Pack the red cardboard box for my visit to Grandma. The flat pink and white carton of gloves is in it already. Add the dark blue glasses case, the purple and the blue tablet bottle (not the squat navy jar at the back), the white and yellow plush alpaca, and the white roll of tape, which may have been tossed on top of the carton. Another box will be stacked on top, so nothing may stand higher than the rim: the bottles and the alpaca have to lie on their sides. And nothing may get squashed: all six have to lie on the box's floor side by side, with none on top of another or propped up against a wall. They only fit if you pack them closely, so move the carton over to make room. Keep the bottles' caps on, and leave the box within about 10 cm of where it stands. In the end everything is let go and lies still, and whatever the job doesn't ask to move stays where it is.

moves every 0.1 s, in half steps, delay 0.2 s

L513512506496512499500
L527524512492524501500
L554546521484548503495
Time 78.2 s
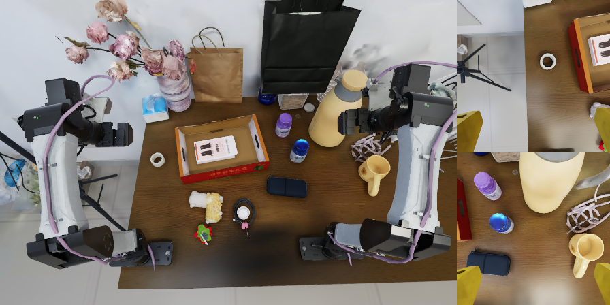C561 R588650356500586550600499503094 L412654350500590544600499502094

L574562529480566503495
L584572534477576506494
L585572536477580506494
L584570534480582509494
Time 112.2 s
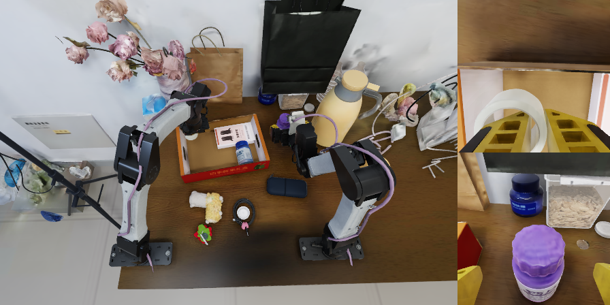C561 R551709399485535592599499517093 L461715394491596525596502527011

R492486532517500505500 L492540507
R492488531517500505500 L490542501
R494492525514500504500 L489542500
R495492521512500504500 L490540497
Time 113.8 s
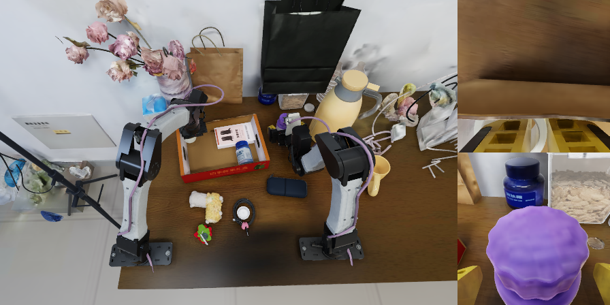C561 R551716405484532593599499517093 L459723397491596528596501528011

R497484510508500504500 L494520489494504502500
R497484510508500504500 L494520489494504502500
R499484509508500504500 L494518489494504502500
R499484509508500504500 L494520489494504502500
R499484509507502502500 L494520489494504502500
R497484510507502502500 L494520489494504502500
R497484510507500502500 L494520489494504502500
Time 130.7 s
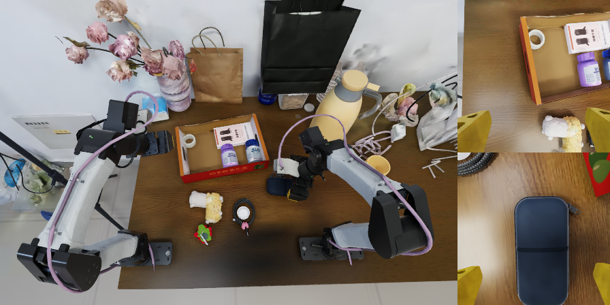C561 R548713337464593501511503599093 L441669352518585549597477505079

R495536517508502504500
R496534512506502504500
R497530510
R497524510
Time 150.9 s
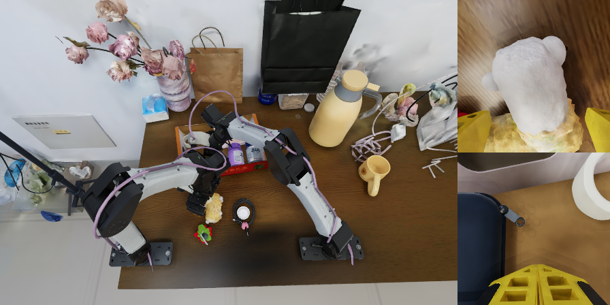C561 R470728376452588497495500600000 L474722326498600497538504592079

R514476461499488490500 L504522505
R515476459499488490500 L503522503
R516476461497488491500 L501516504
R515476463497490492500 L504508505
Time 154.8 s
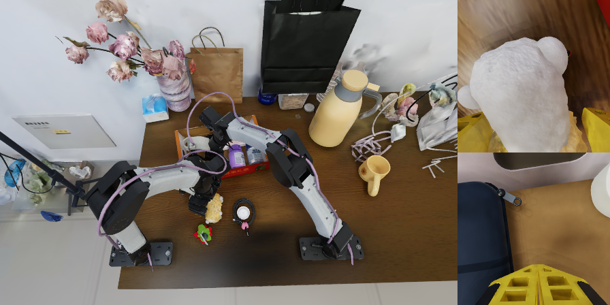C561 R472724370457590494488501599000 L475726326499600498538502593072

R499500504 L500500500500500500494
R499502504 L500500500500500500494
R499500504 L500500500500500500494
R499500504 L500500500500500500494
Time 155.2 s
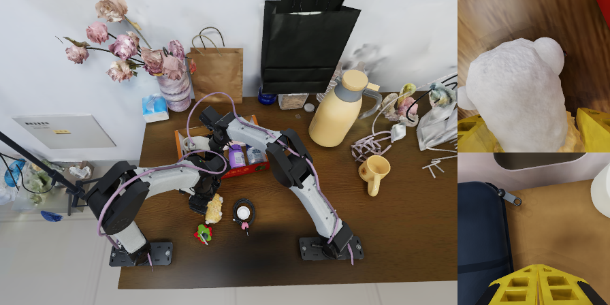C561 R472724370457590494488501599000 L475726326499600498538502593062

R499502504 L500500500500500500494
R499502504 L500500500500500500494
R499502504 L500500500500500500494
R499502504 L500500500500500500494
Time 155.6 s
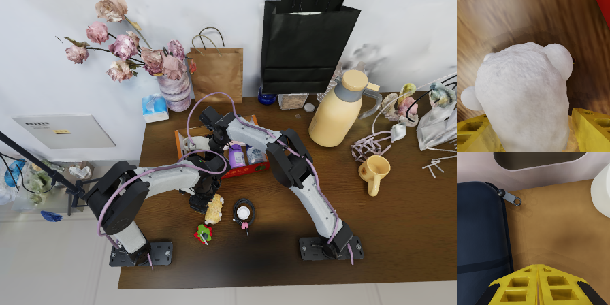C561 R472724370457590494488501599000 L475726326499600498538502593054

R499500504 L500500500500500500494
R499500504 L500500500500500500494
R499500504 L500500500500500500494
R499500504 L500500500500500500494
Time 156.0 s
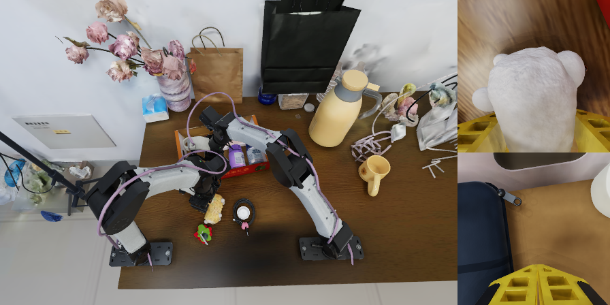C561 R472724370457590494488501599000 L475726326499600498538502593046

R499500504 L500500500500500500494
R499500504 L500500500500500500494
R499502504 L500500500500500500494
R499500504 L500500500500500500495
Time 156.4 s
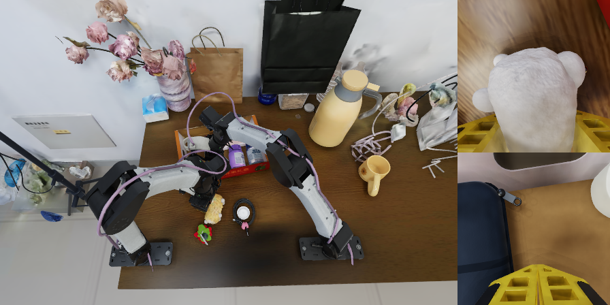C561 R472724370457590494488501599000 L475726326499600498538502593041

R499502504 L500498500500500500507
R500476506499500503500
R499450509498500505500
R498398513498502511505
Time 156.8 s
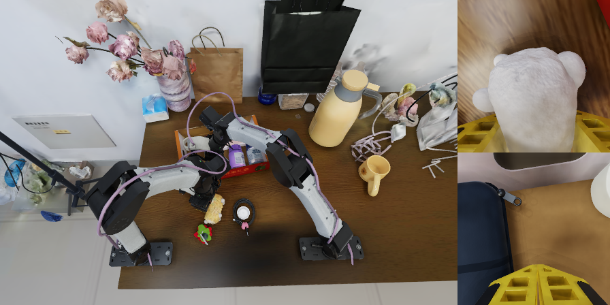C561 R472724370457590494488501599000 L475726326499600498538502593041

R495354517500504517505
R523334517498522520509
R552330516496540518509
R583366507490560514515 L500472500
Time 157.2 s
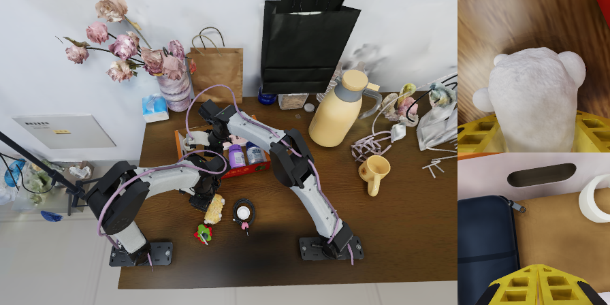C561 R472713370454589493488502599002 L475726326499600498538502593041

R599406503486572509511 L500444500
R602444506485580505515 L501392502
R597458517487584505510 L505344507
R595452524491588505516 L502326531504516499500
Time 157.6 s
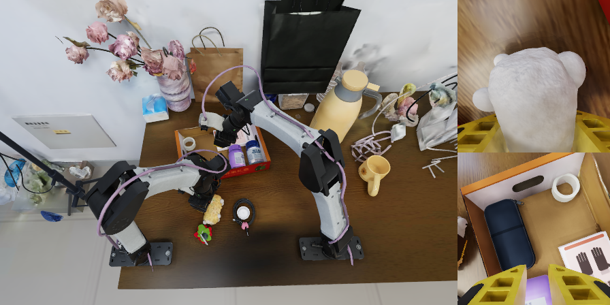C561 R488691369449586504518506598022 L474722326497600496537505593041

R599438527494588506511 L490334550503532508500
R601428528494590508515 L477386578502554516500
R604426525495590510510 L464434602502570525500
R608434519493590509515 L463476617504582528500
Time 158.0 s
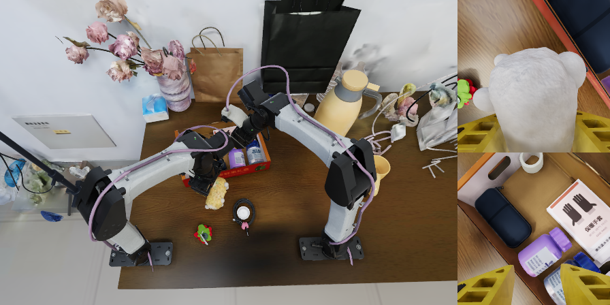C561 R504682369453586519555512583042 L479695336502600504546496588041

R611442514490590508511 L470486625509590526500
R613450513491588510516 L480480634516594520500
R617458512491588510510 L484476641519596517500
R613464509493586509514 L486482647519596512500
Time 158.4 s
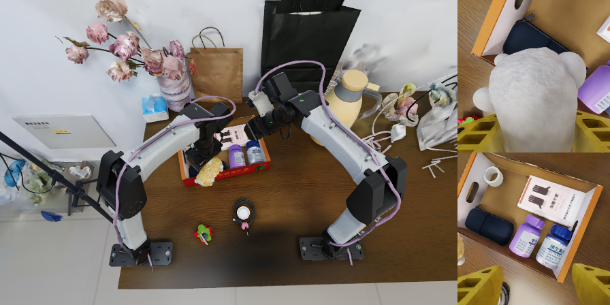C561 R521671370460585535583517553063 L475693355492599507575502566041

R608464511494584508509 L489494648519596510500
R584474511496568508508 L491528613508576506500
R565482511498554505500 L498554579500556500500
R538512512499534503500 L505554543497536497500
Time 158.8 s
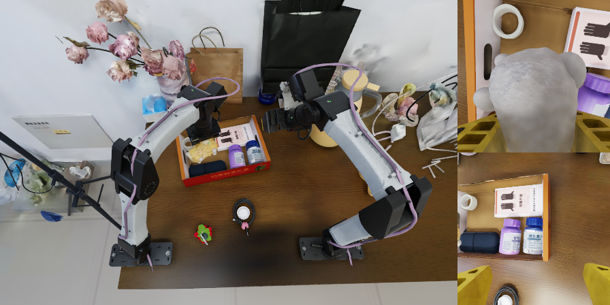C561 R538665369472584545596523518077 L472694375492598516595503531041

R522538514500522500500 L512542528495524493500
R512534517502514499500 L512520521499514492500
R507512525507512502500 L509508518501508491500
R502488531512510504500 L506502517504506492500
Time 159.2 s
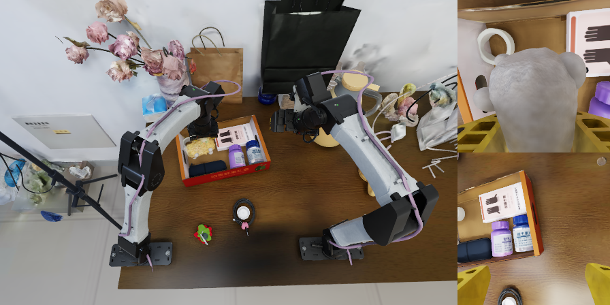C561 R542670367477587543597523506079 L472702378492599511598506518041

R502486531511508502500 L506498517506504492500
R505488526511508500500 L504498518506502494500
R504488524509508501500 L503498516504502494500
R504488524509508501500 L503496516504502494500
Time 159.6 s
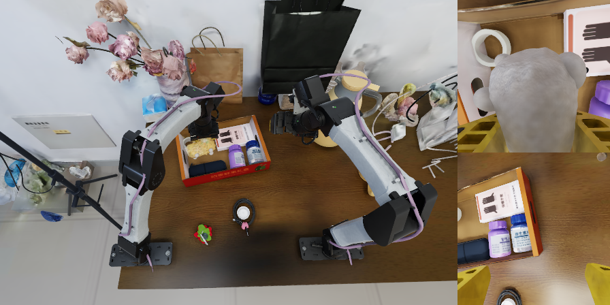C561 R542670368477586544597523506079 L472703378493599511599505516041

R504488524509508501500 L503496516504502494500
R504488524509508501500 L503496516504502494500
R504488524509508501500 L503496516504502494500
R504490522509506501500 L503496514504502494500
R502492518507504502500 L504496511504502494500
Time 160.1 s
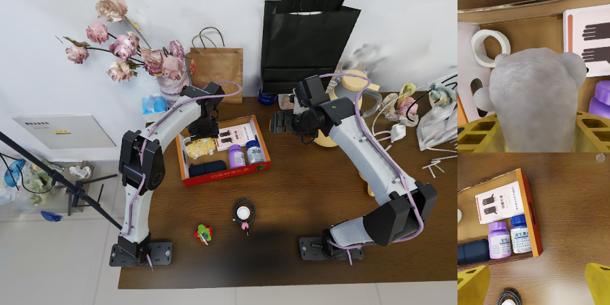C561 R542670369477586546597523505079 L472703379494599512599504516041

R500494513 L505496509
R501496508 L504496505
R499498504 L503496503
R499498504 L501498502
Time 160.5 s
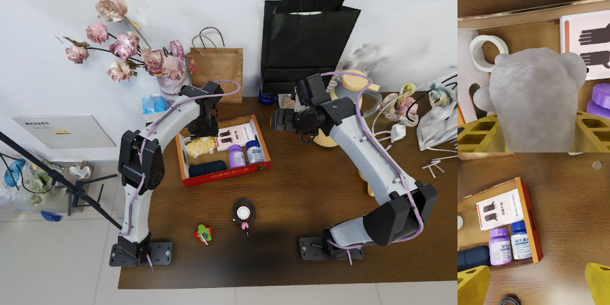C561 R542669370477585548597524504079 L473703380495599513599503515041

R499498504 L501496502
R499498504 L501496502
R499498504
R499498504
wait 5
L498506505498500501500
L495514510496500499500
L492532520491500499500
L489550529489502500500
L494566525485502499500
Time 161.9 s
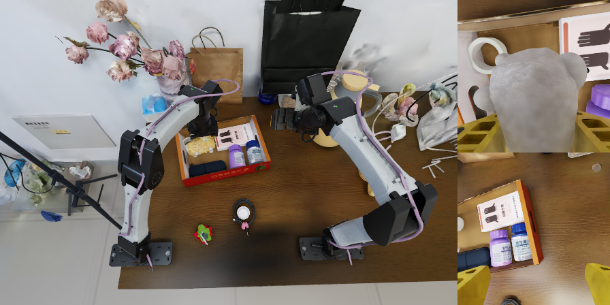C561 R543668371477584549597524503079 L472703381497599512599501515041

L498570513485504499500
L505546509489504498500
L508538506492502496500
L508536506492502496500
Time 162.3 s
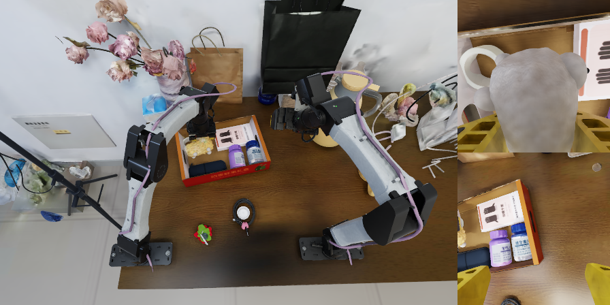C561 R543668371477584549597524503079 L470713384496600504599503515041

L506538506493500498500
L504540505493500498500
L503536503
L503530503496500499500
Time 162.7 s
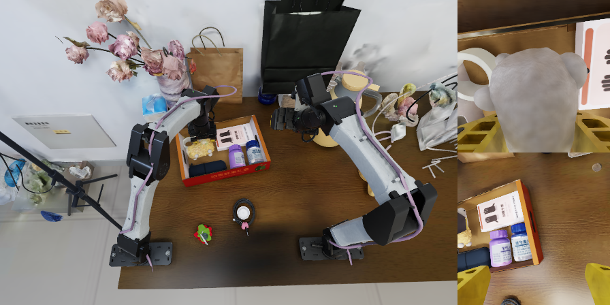C561 R542668371477584549597524503079 L471718384498600501599502514041

L503532501
L501532496492500501500
L501534496492500501500
L501532496492500501500
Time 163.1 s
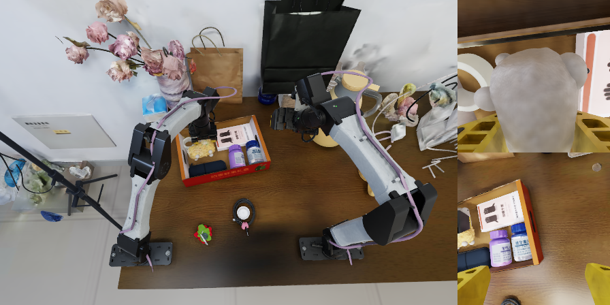C561 R542668371477584549597524503079 L471720385499600502599501514041

L499530496494500502500
L499526496
L499522496
L498520494
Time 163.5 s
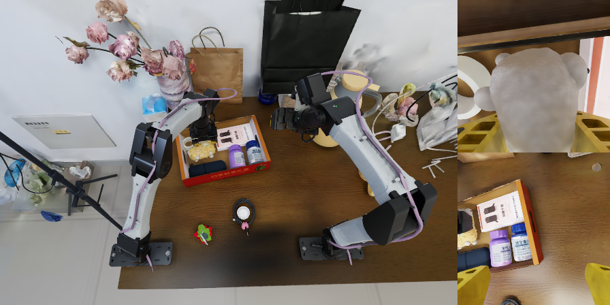C561 R542668371477584549597524503079 L471722385499600501599501514041

L497520492494500502500
L497520492494500502500
L497518492494500502500
L498514494
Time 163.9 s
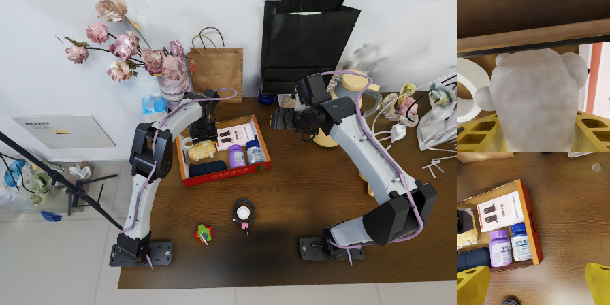C561 R542668371477584549597524503079 L471722385499600501599501514041

L498514494
L498514494
L498512494
L498512494
L498512494
L498512494
L498512494
L498512494
L499508496
hold
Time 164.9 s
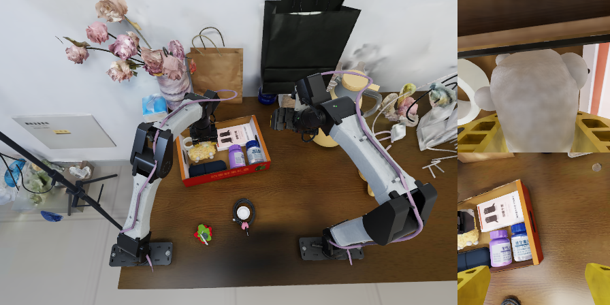C561 R542668371477584549597524503079 L471724385499600499599501514041

hold
hold
hold
L499500498498500501517
L499500498498500501517
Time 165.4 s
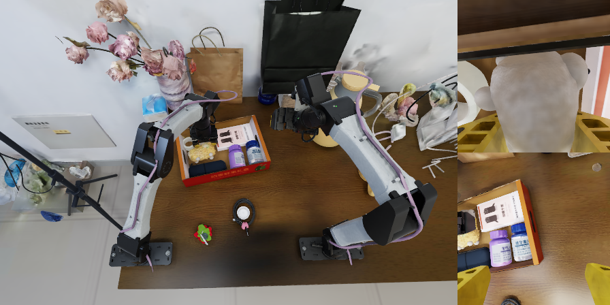C561 R542668371477584549597524503079 L471724385499600499599501514041

L499498498498500501510
hold
L501496502
L501496502
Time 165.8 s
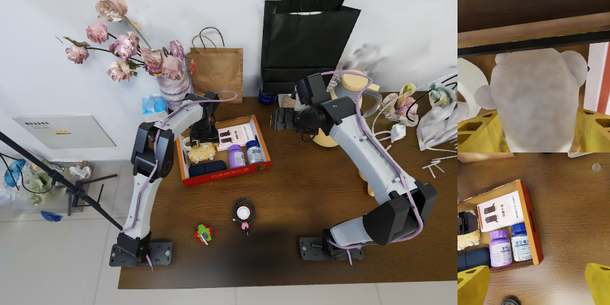C561 R542668371477584549597524503079 L471725384498600498599502514057

L501474504
L501452504
L501408504504500499500
L501376502508500499500
L495342493516500503500
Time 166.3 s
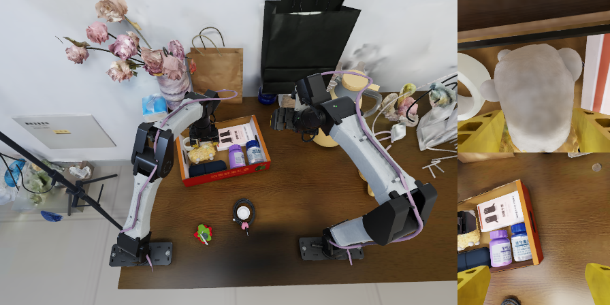C561 R542668371477584549597524503079 L471720385498600498599502514057

L491314486525500504500
L479304459530500506510
L467302435534500505510
L457326409530498506515
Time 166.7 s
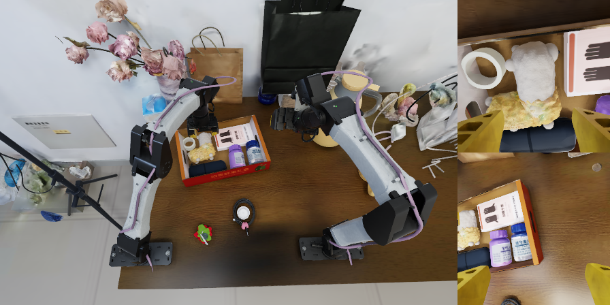C561 R542668371477584549597524503079 L471704386498600503599501514059

L451356398525498506510
L459402421519496506508
L470434445515496505500
L484482474512496504500
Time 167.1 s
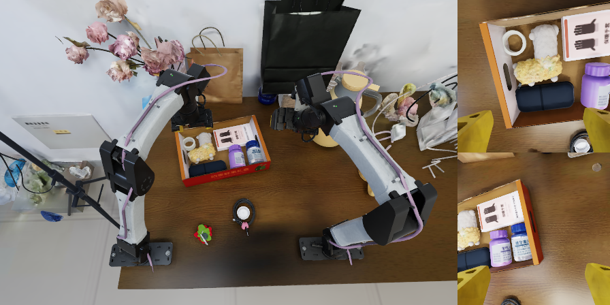C561 R542668371477584549597524503079 L464677371497599517599500513077

L491518486508496504500
L496516495510496503500
L503492508515496499500
L507472513520496495500
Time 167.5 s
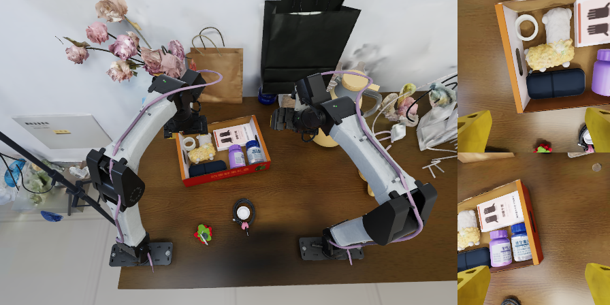C561 R542668371477584549597524503079 L461680366494599513599505513078

L505468509518498496500
L504468505516498497500
L501470504515498499500
L501470504515498499500
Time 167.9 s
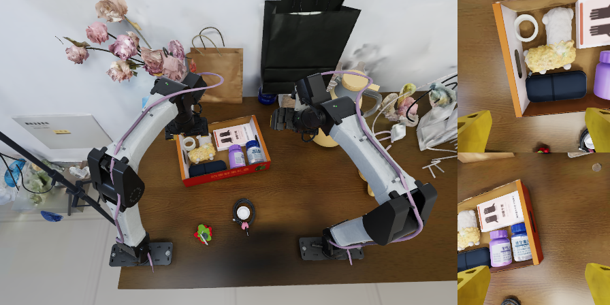C561 R542668371477584549597524503079 L462681367494599515599504514078

L501470504515498499500
L503470501514498497500
L503470501514498497500
L503472501512498498500
L501478502510498499500
L501482502510498499500
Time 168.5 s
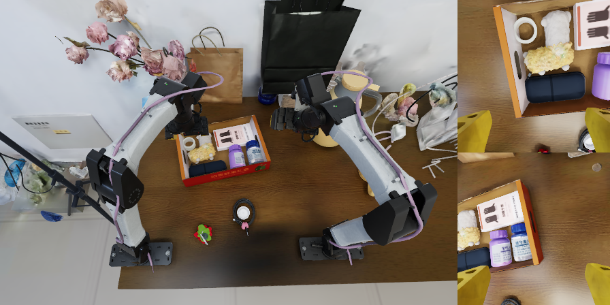C561 R542668371477584549597524503079 L462679367495598518599503514078

L501482502510498499500
L501482502508498499500
L501482502508498499500
L501482502508498499500
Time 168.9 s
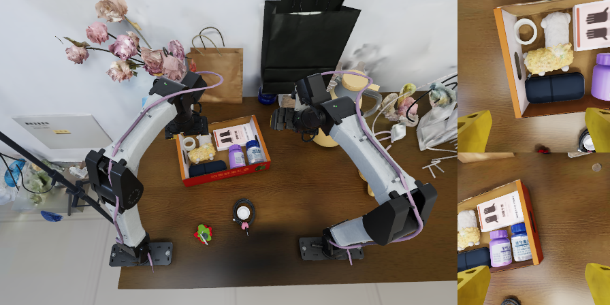C561 R542668371477584549597524503079 L462679367495598518599503514078

L500482500508498499500
L501482502508498499500
L501482502508498499500
L501482502508498499500
L500482500508498499500
L500482500508498499500
L501484502508498497500
L501486502508498497500
L501488502506498498500
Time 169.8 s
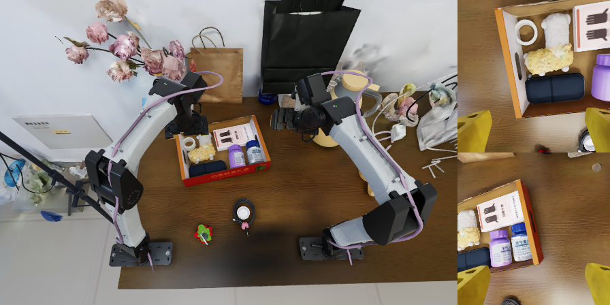C561 R542668371477584549597524503079 L462678367494598519599503514078

L500488500506498498500
L500488500
L500488500
L500488500
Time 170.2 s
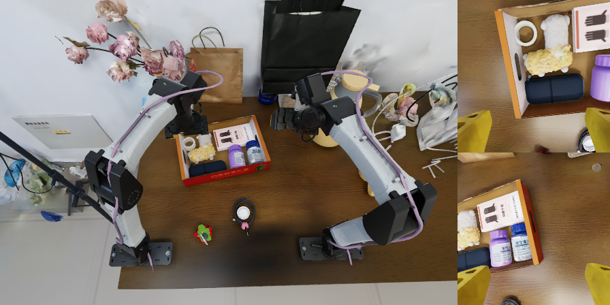C561 R542668371477584549597524503079 L462678368495598520599503514078

L500488500
L500488500
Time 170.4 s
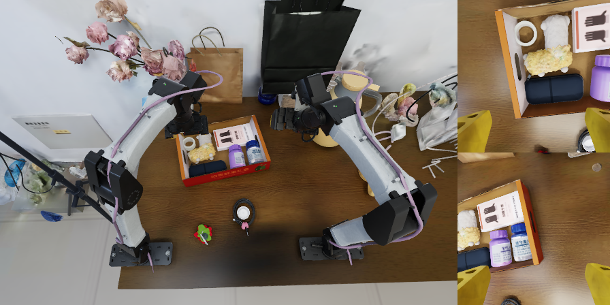C561 R542668371477584549597524503079 L462678368495598520599503514078

done
